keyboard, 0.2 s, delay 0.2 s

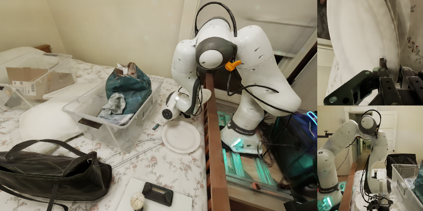R 244 657 810, 46 42 78, 9 86 -51, 15. Camera 692, 5 64 77, 100 -7 0

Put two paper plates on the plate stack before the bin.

> a3 r8 s3 x15
